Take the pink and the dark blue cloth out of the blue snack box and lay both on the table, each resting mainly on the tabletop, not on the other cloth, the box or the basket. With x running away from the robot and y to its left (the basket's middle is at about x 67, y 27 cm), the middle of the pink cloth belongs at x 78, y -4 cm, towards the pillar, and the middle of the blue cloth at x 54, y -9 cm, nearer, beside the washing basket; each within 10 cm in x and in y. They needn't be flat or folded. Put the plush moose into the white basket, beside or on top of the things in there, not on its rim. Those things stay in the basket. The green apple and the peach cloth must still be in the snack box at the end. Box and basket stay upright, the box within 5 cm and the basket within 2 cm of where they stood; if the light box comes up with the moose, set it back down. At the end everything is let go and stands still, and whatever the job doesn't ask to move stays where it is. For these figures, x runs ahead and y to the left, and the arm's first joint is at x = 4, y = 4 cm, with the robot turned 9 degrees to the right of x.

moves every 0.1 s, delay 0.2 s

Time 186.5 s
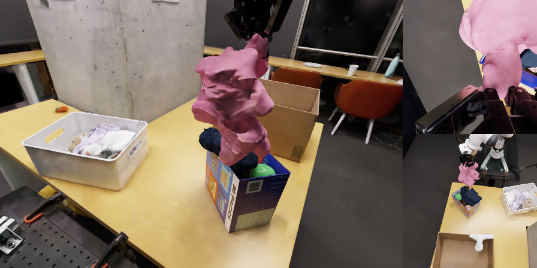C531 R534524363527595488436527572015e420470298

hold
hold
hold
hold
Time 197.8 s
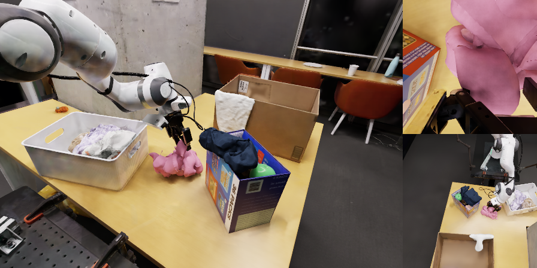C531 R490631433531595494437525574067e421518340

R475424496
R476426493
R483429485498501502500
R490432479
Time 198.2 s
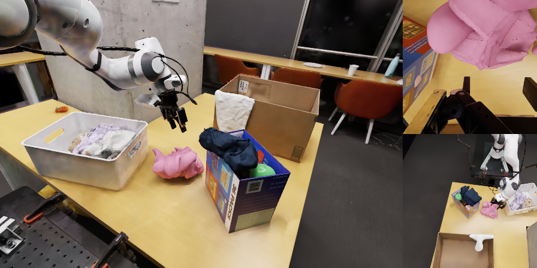C531 R485610436532595496437525574067e417506337

R503438468499503504500
R514443460500504505500
R521458457500505507500
R524470457501504508500
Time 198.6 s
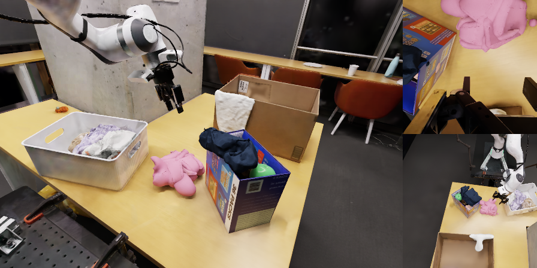C531 R484589432532594495439525575067e414493331

R524480460501503509500
R523485463502503508500
R523487466502503508500
R523487467502503508500
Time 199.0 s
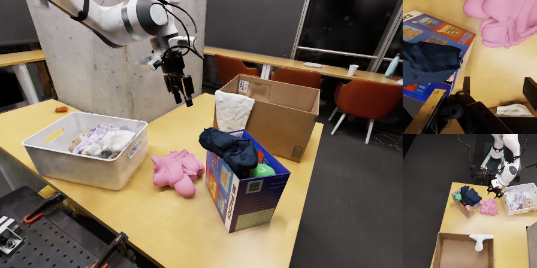C531 R493578419528596494444522580067e415484323

R524487468503503508500
R525487467503503508500
R525487467503502508500
R524489466503502508500
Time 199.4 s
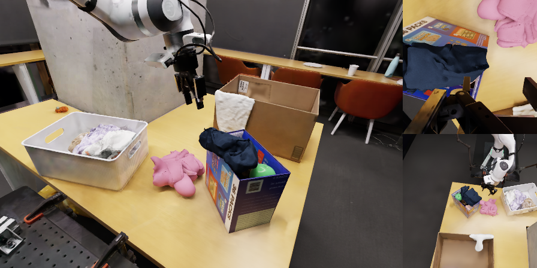C531 R502574409524597495448517583067e418481317

R524491466503502508500
R524492466503502507500
R524495466503503507500
R523497466503503507500
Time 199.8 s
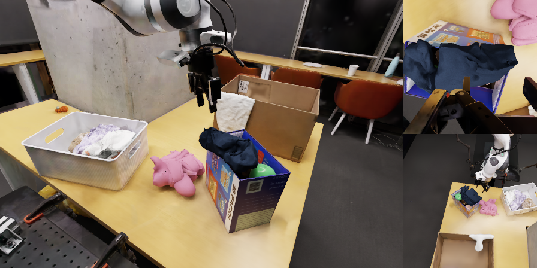C531 R512571397519598496452513587067e421479312

R523498466503502508500
R522501465504502508500
R522502465504502507500
R521503468504502507500
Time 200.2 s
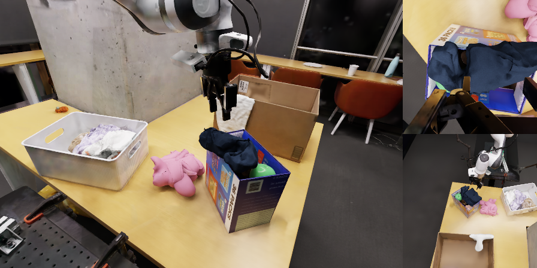C531 R520571385515599496456510589067e424478308

R514502478504501506500
R511502484504500505500
R509502488503499505500
R508502489503499504500
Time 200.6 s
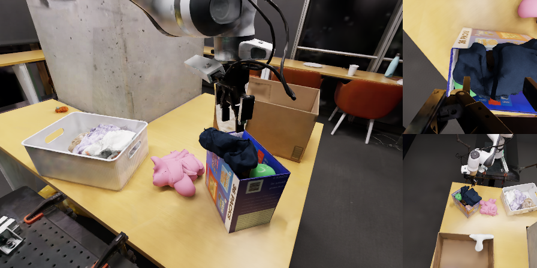C531 R527572374510599498461506592067e427477305

R508502491503499504500
R507502492503499504500
R506501495503499504500
R506501496503498503500
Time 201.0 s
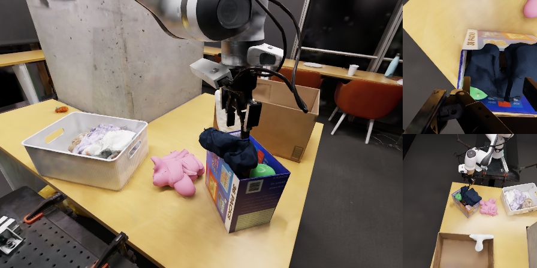C531 R530573369509600498462505593067e429477303

R506501497503498503500
R506501498503498503500
R506501498503498503500
R505500501503498503500
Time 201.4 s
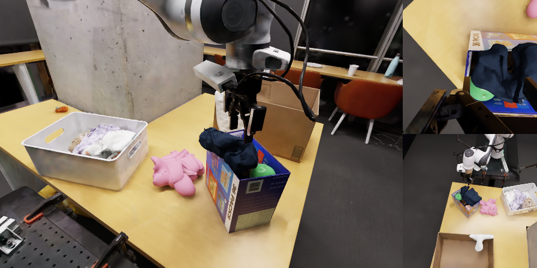C531 R531574366507600499464504593067e429477302

R504500503503498503500
R503500505503497503500
R502500506502497502500
R502500506502497502500
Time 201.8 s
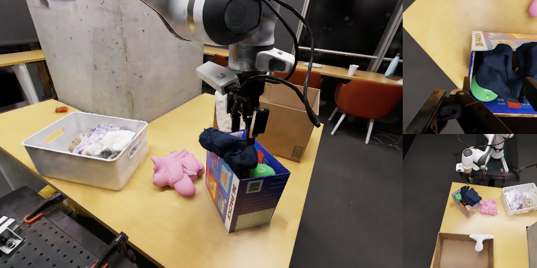C531 R532574365507600499464503593067e430477302

R502500506502497502500
R503500505502498502500
R504499504
R505499503
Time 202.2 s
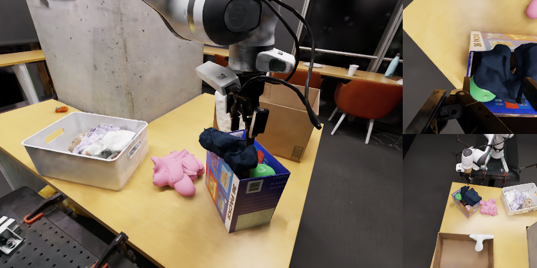C531 R532574365506600501463502593067e430477302

R504500503
R503501503
R502502503
R501501502
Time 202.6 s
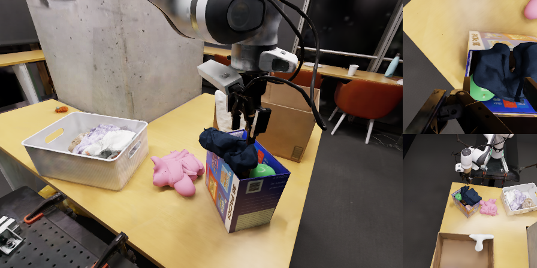C531 R532574366505600502462500593067e431478302

hold
hold
hold
hold
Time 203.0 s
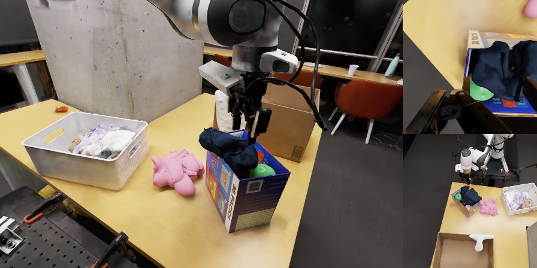C531 R533574366505600502462500592067e431479303

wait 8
R499514499
R499529499
R500542500
R502541501
R504540502
R505534502
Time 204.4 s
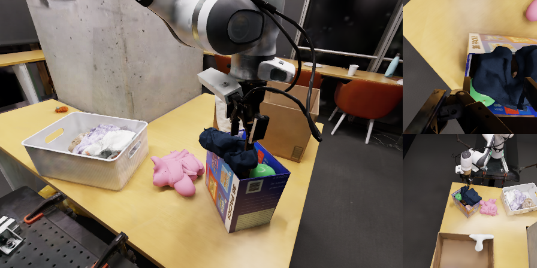C531 R532582366503600500462501593067e432480304

R505529502
R504525502
R504521502
R504518502
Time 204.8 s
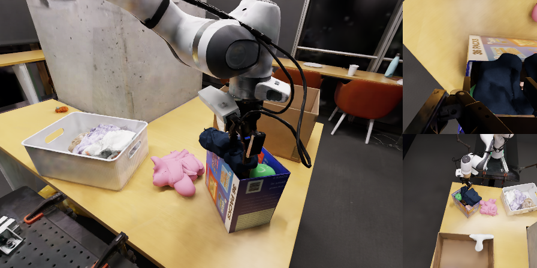C531 R533591366503600500462501593067e435483305

R503515502
R503514502
R503515501
R504516501
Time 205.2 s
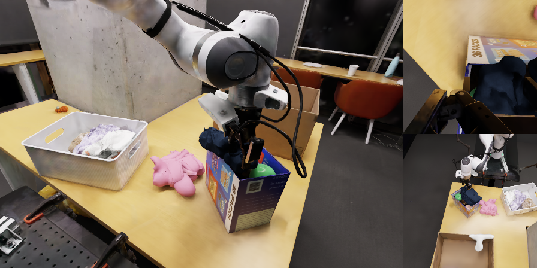C531 R533594366503600500463501593067e436485306

R504515500
R504512500
R504510500
R504509500
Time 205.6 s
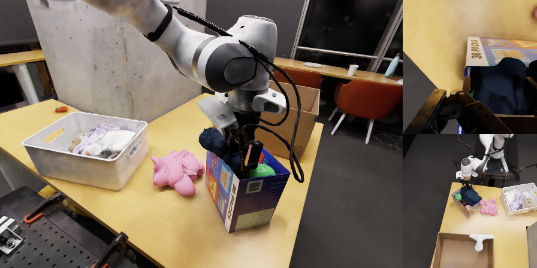C531 R533596366503600501463501593067e436485307

R504508500
R503508500
R502506500
R502504499
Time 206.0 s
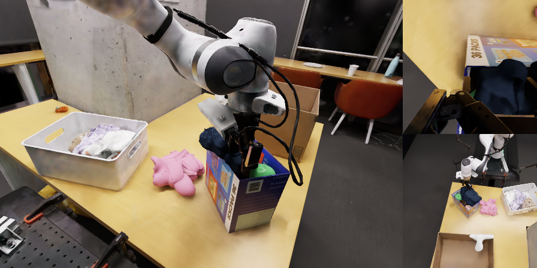C531 R533597367504600501463500593067e436486307

hold
hold
hold
hold
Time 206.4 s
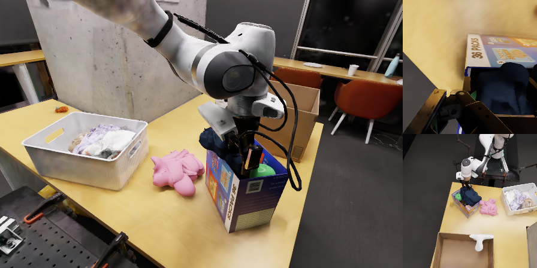C531 R533598367505600502462500593067e437486307

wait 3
R500499500500501500460
R500499500500501500460
R500499500500501500460
R501499499499501500460
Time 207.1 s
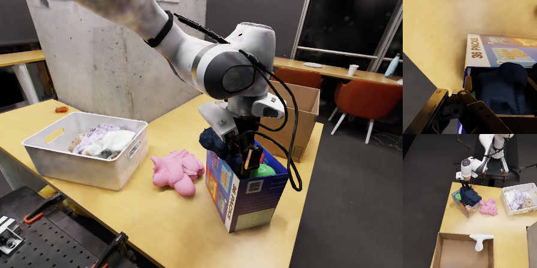C531 R533598367505600502462500593055e437486307

R500499499499500500460
R500499499499500500460
R500499499499500500460
hold
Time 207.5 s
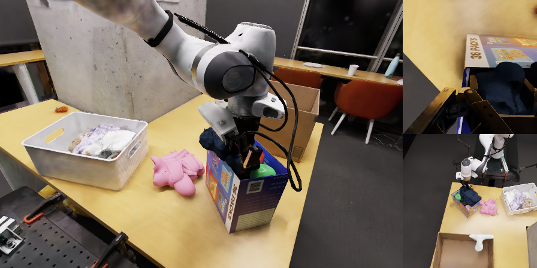C531 R533598367505600502462500593053e437486307

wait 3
R500488499
R500477499
R500465499
R499456499
R498445499
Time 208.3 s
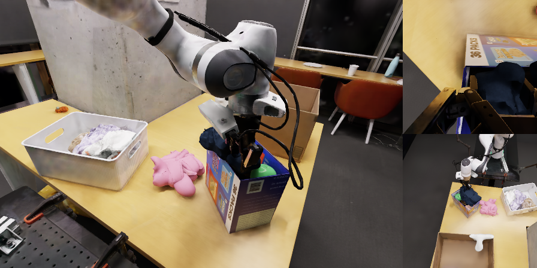C531 R534597367504600502463500593052e436486307

R496438499
R493434498
R490432499
R486433499
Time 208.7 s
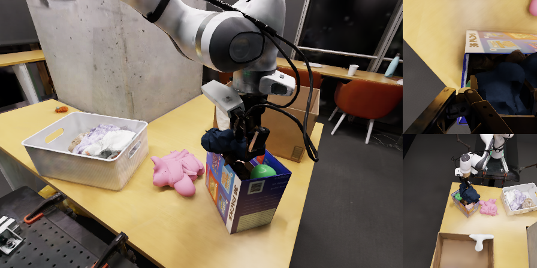C531 R535583367505600502462500593052e434482304

R483434500
R480435500
R479436500
R483454500
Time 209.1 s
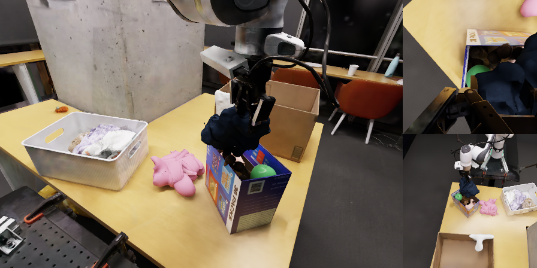C531 R533564366505600502462500593052e430477301

R488472500
R493488501
R495496501
R496498501
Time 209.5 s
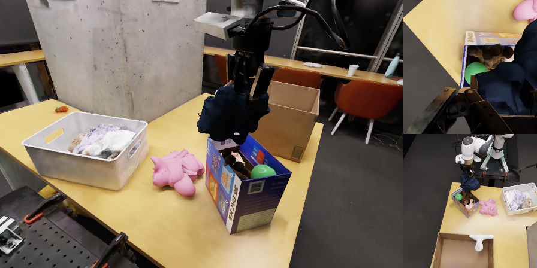C531 R529551366505600502462500593052e426473298

R496498502
R497498502
R498498501
R499498499
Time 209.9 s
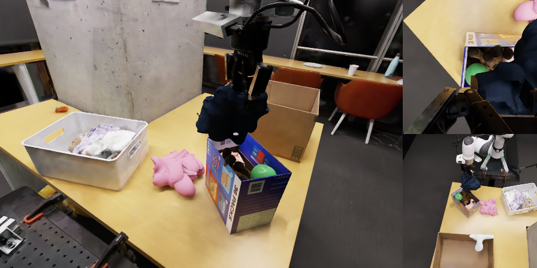C531 R528551366505600501462501593052e426473299

R500498499
R500498499
R499498499
R499498500
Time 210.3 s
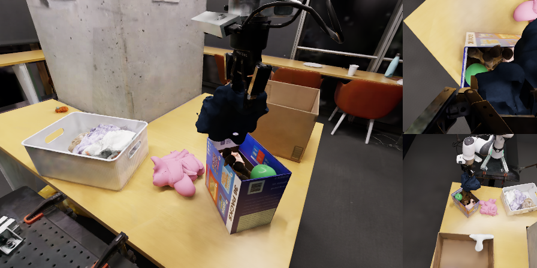C531 R528551366505600501463501593052e425473299

hold
hold
hold
hold
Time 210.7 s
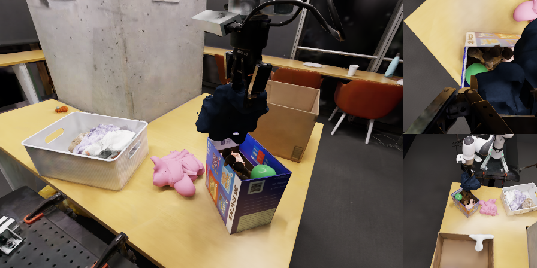C531 R528550366505600501463501593052e425473299

hold
R485502500500494501490
R470504499500489501490
R461505498500485501490
R453505497500482501490
R450504497501480500490
